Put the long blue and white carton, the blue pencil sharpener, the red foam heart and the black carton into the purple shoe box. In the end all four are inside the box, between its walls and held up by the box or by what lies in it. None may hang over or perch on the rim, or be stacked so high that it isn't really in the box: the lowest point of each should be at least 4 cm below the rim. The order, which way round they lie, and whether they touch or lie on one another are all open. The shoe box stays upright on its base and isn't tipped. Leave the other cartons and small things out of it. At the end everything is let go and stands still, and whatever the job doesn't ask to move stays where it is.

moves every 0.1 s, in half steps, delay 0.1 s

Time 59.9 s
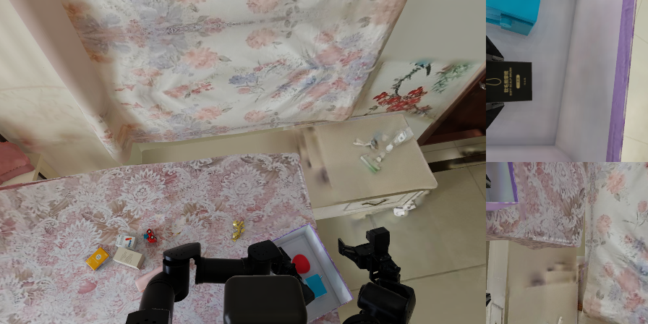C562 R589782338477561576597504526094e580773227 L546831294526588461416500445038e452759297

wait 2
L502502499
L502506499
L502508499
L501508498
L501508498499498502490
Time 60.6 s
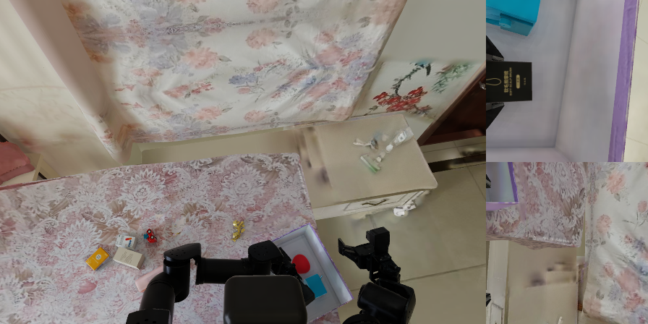C562 R589782338477561576597504526094e580773227 L547832294526588461416500445038e452760296

L501508498
L501508498
L501506498
L501502498500500500517
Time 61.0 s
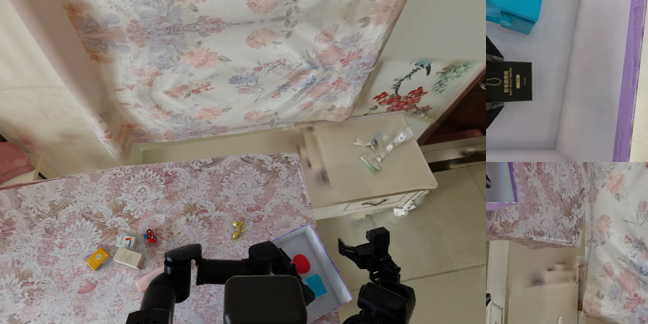C562 R589782338477561576597504526094e580773227 L547833294526588461417500444038e453760296

L502498499500502500517
L501496498500500500514
L500494500
L500494500
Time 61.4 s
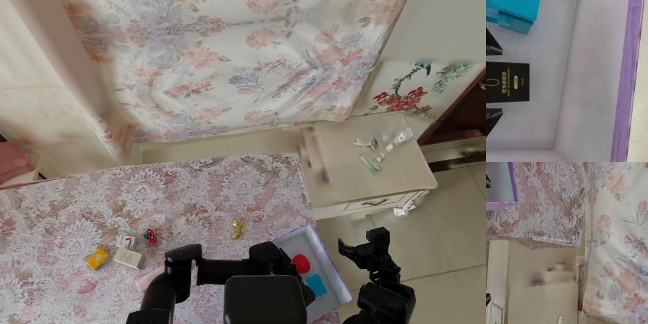C562 R589782338477561576597504526094e580773227 L547833293526588461417500444054e453760296

hold
hold
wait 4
L501478504497500497500e495496505
L502422515489498495500e482490512
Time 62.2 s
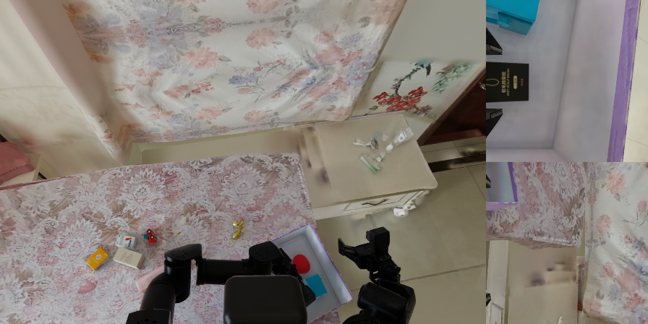C562 R589782338477561576597504526094e580773227 L547832293526588460417499444054e452760296

L498356529484496489500e468482518
L492318537483498485500e461476522
L481328532487500486500e461476520
L481382522493500488500e473484513
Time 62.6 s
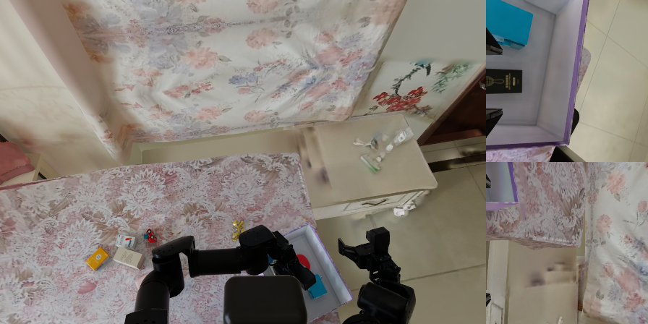C562 R589782338477561576597504526094e580773227 L545804297531581450417497444054e447757299

L491448510498500493500e486492504
L497490503
hold
hold
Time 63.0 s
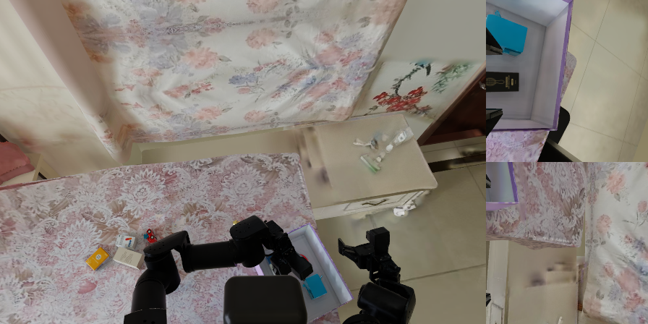C562 R589782338477561576597504526094e580773227 L543793300534579449417500444054e443755301

hold
hold
hold
hold
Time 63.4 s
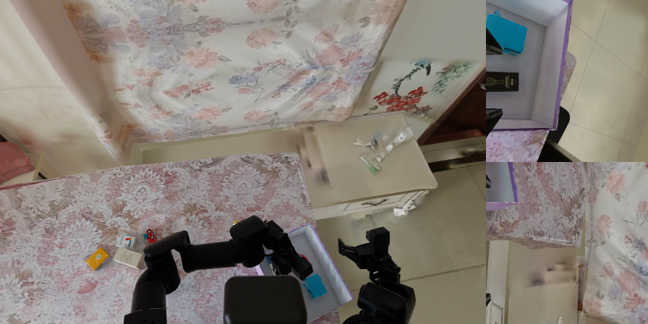C562 R589782338477561576597504526094e580773227 L543793300534579449417500444054e443755301

hold
hold
hold
hold
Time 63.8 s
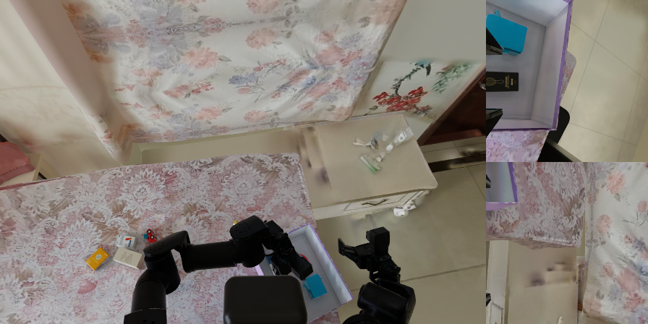C562 R589782338477561576597504526094e580773227 L543793300534579449417500444054e443755301

hold
hold
hold
hold
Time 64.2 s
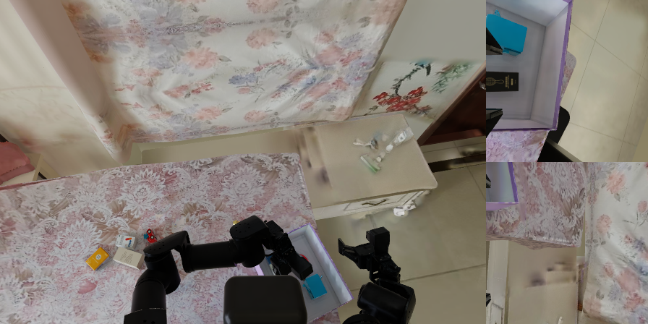C562 R589782338477561576597504526094e580773227 L543793300534579449417500444054e443755301

done
